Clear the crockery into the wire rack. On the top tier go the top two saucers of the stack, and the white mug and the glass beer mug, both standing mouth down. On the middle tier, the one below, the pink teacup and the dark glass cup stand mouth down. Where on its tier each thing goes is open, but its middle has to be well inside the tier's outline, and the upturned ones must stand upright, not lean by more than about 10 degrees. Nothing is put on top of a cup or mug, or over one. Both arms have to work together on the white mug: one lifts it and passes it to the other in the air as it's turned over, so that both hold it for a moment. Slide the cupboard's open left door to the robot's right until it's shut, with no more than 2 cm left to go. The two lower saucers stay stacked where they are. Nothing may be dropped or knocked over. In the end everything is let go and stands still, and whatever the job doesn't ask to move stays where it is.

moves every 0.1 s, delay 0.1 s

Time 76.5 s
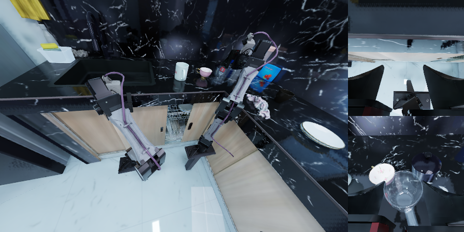C546 R595551436472509596596508527080 L433604355480556580597499525087

R472426449518505523490 L496499500
R450424441516505525490 L497486499498500506494
R440427439514506526490 L499474499495501511494
R438443448510505528490 L504457500493505516490
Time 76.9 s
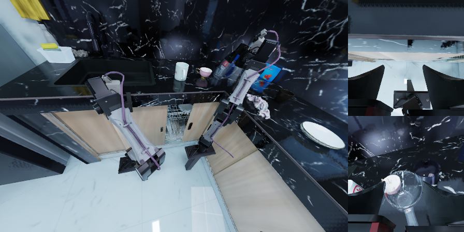C546 R589538427479495598593530522080 L434601355480557579597502523082

R444459458505505531490 L506449500492507519494
R455472468501507534490 L508449505495509522491
R463477473500509535490 L509453510498511524494
R466478473500510535490 L510462513503511524490
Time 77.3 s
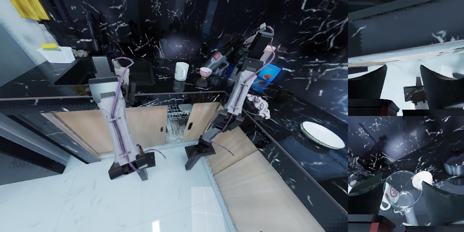C546 R569536420480497598579558518080 L442585358485558580598520504070

R467477470501510536490 L509467514506511524493
R467477468501510536490 L511472516510511524490
R469478469501511537490 L512473518513512524494
R471483473500511536490 L515479517514511524491
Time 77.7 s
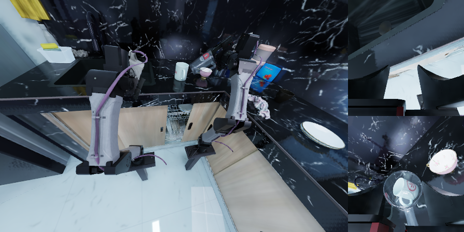C546 R555540417482505598563578507080 L449576364490548587592539490060

R474488479499512535490 L516487516513511525494
R480491484499511530490 L520490515514510525490
R483491487500509525490 L521491514515510525493
R496482487504507520490 L526494513515509526490
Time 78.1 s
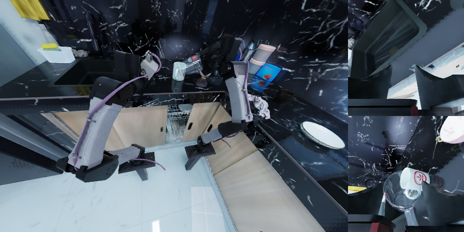C546 R537549414484516597545589493080 L461569372502524597577561483047

R505472486508505516490 L529495512516509527494
R511466486510505514490 L534497510517508528494
R510465485510503514490 L537498509517508528500
R509464484511502514490 L543500506517507529500
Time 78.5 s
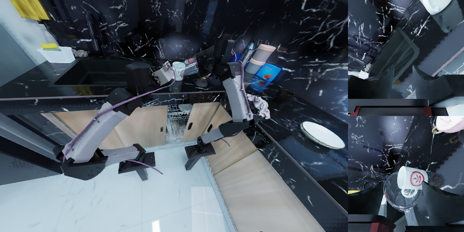C546 R536551415487518597543590489080 L476565377515502599561578489038

R508464484511502514490 L548500504518507529500
R509464484511502513490 L552501501520506528500
R509463484511501513490 L556503501520505528500
R508467483510501512490 L560503502520504527500
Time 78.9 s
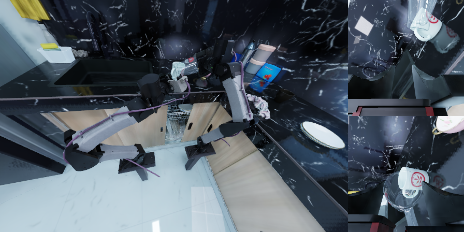C546 R537550415487516598541591490080 L492561377527482595549587503038

R507473485508501510490 L563501502521504525500
R505483491505500506490 L557497507519503519500
R501493498501500503490 L552494511516503515500
R499499504 L535490517510502509500
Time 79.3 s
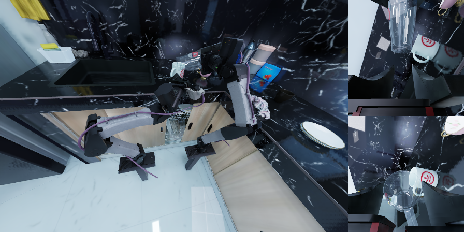C546 R539542410487507599532595498080 L514560381535465587533592523038

R498500504 L522484521506501504500
R498501504 L507479513505501499500
R498502503 L500481505504500497500
R499501502 L499486500503501498500
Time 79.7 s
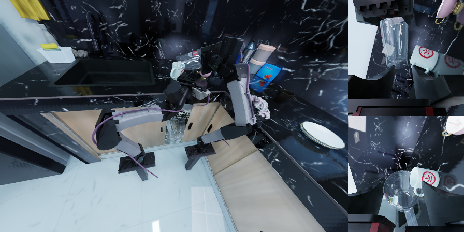C546 R539542410487507599531595497080 L520559386538465586528593525038

L499489500
L499490500
L498490501
L498492501
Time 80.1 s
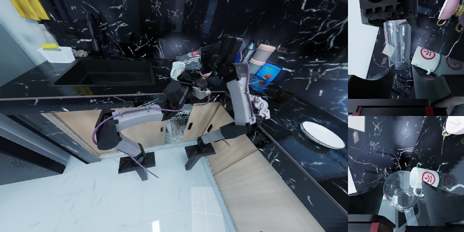C546 R538542411487508599532595497080 L520557386538463585530592526038

L499496501
hold
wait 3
L503493506501502499500
L506486511501505498500
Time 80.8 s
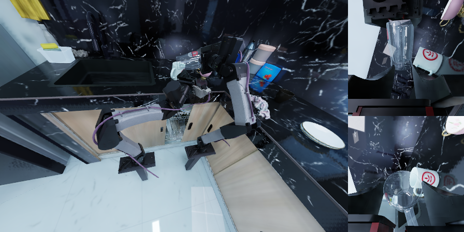C546 R538542411487508599532595497080 L520556387538462584530591527038

L507484516501506499500
L508486518499507500500
L509490520498506500500
L510492520498505500500
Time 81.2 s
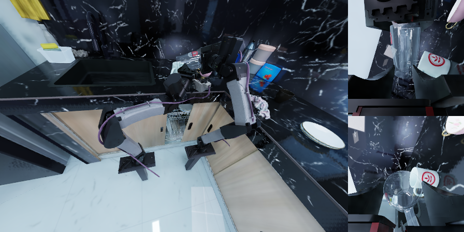C546 R538542411487508599532595497080 L520550394541462583530591527038

L511496517498504499500
L511500514498502500500
R498502499 L506500509
R496503499 L501500505
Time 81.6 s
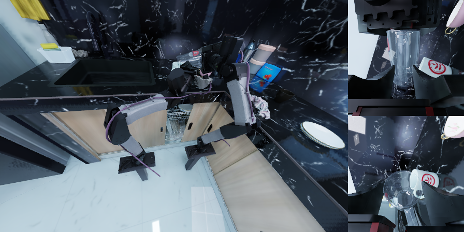C546 R540541411490507599532595497080 L524549398543463582530592526038

R495503499 L499499503
R495503499 L499499502
R495503499 L499499502
R495503499
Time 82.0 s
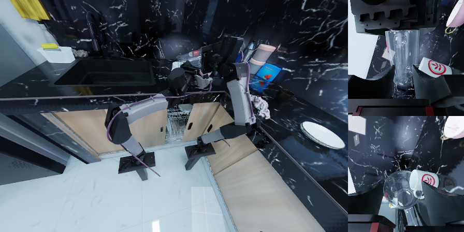C546 R540541411490507599532595497080 L524549399543463583530592525038

R496503499
R496503499
R497503499
R497503499
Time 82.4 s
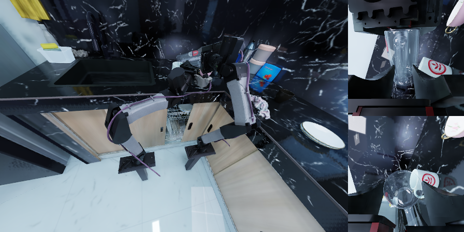C546 R540541411489507599531595497080 L523549399542464583530592525038

R498503499 L501499499
R498503500 L501499498
R498503500 L502499498
R499502500 L502499498
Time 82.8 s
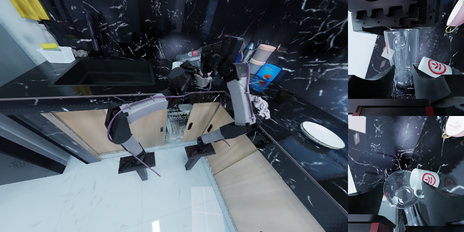C546 R539541411488507599531595497080 L523549399542464583530592525038

R499502500 L502499498
R499502500 L502499498
R499502500 L502499498
R499502500 L502499498
R499502500
R499502500
R499502501
R499502501
R499502501
R499502501 L500499500500500500462
R499501501 L500499500500500500462
L499499500501500499481
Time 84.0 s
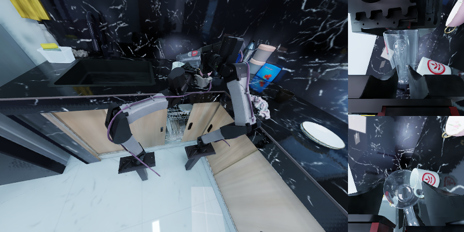C546 R539541411488507599530595497080 L524549399542464583532592524014

L499500500501499501486
L499500500501499501486
L499500500501499501486
hold
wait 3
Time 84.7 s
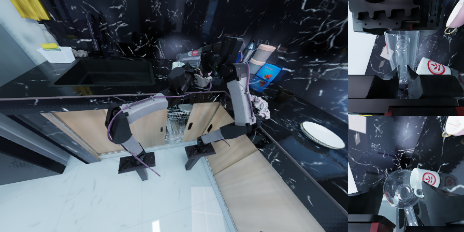C546 R539541411488507599530595497080 L524549399542463583532592524014

hold
hold
R500502501 L500502500
R500502501 L501502500
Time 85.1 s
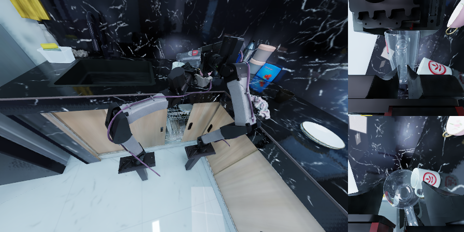C546 R539541411487506599530595498080 L524548399542463583532591525014

R499501501500500498514 L500502500
R497500501501499499507 L500502501
R503497494501497499506 L500502501
R515493491502499500500
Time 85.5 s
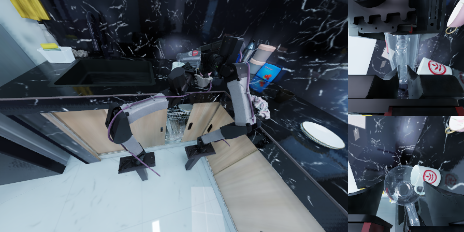C546 R536542409481508598533594499087 L524549399542463583530592525014

R532487483502502501500
R548481477502506502500 L498499498
R543482482503509502500 L492499496499499499490
R528489492503509502500 L485498493499498498490
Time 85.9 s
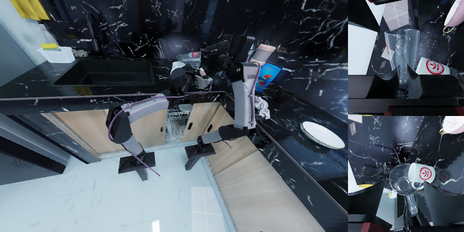C546 R544539404479509597533594499087 L525551400543465583529593524014

R517500504500509501500 L480497490500497498490
R517506512498510501500 L474494487500496497490
R517505514498511500500 L472493486500495497490
R518504515499511498500 L470492487500494497490
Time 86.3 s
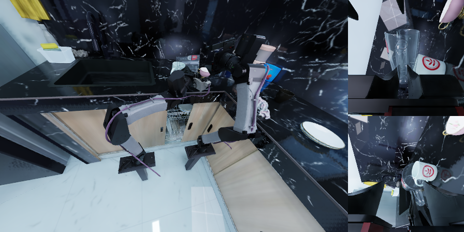C546 R545537400477505597532595502087 L523554399543468584525594522014

R523505510500512488500 L470491486501494496490
R528504504502512478500 L469489485502494496490
R524503503504510473500 L469488484502494497490
R518500502506507471500 L469487484502494497490
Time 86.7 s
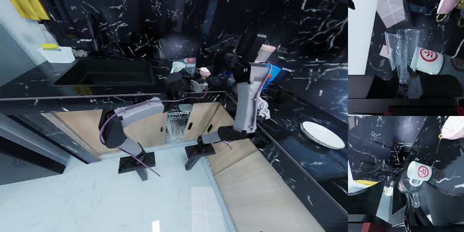C546 R547537398478507597548588504087 L517557396540471587523595521014

R505498506507503471500 L469488484502494497490
R494494509508500471500 L470490484502494497490
R491494517510500471500 L471492485502495498490
R492496526510502471500 L472493485501495498490
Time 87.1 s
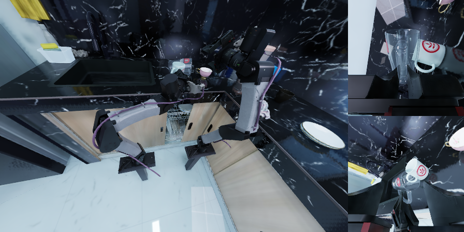C546 R540533393466502594568570523087 L512558393537472589522595521014

R502492527513506471500 L473493485501495499490
R511487525515508472500 L473493486502494498490
R518485522517512472500 L473493485502494498490
R521479515519512473500 L474494485502494498490
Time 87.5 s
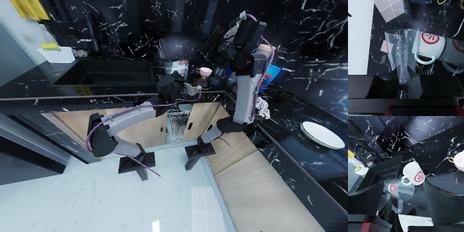C546 R536530399460499592583543536087 L507560391534473590519596521014

R514479511518511474500 L474494485502494499490
R506482510517509476500 L474495485501494499490
R493504515508505477500 L474496485501494499490
R484523520499502479500 L475497484501494499490
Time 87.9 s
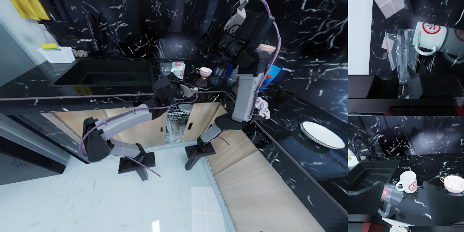C546 R532523396453490588587513548087 L501561388530474592517596522014

R482545533488503482500 L471499481501493500490
R482558544481505484500 L468502478501492501490
R487563549479509486500 L459507471500489503490
R491562551480510488500 L451511464500487505490
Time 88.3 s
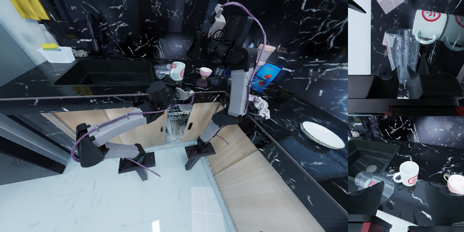C546 R523540404448514584585502552087 L493564382525476594512597522014

R500555547483512490500 L450517454499488508490
R505553544484513491500 L452521447498489511490
R509548542486514492500 L479522449497498512490
R511544539488514492500 L502522456495504514490
